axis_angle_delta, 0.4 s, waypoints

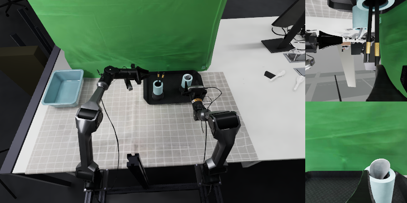R 469 -262 186, 100 3 -2, 3 -100 -2, 61. L 503 2 248, 28 -89 -37, 96 29 2, 23. Camera -146 -21 950, 55 0 -84, -4 -100 -2

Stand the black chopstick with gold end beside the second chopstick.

right position: -0.5 -0.1 0.4; rotation: -0.08 0.95 0.29 0.4; gripper: 6.2
left position: -0.7 1.5 1.3; rotation: 0.09 0.76 -0.64 1.2; gripper: 2.4
